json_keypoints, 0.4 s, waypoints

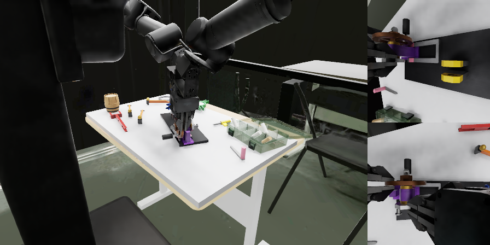R 170 -145 85, 10 23 -97, 93 -36 1, 9. L 233 -105 94, -17 -47 -87, 93 -36 1, 8. Camera -279 -695 402, 59 71 -40, 77 -64 0
{"right": {"points": [157.8, -171.8, 201.6, 156.6, -139.5, 85.1, 183.4, -149.7, 85.6]}, "left": {"points": [253.3, -48.6, 197.5, 245.5, -109.8, 93.7, 219.6, -99.8, 93.4]}}

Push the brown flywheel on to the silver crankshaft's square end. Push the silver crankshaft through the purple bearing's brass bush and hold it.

{"right": {"points": [159.3, -171.8, 202.0, 153.0, -137.6, 85.3, 190.7, -152.0, 86.1]}, "left": {"points": [253.7, -47.1, 196.8, 241.4, -107.9, 93.6, 222.8, -100.7, 93.5]}}
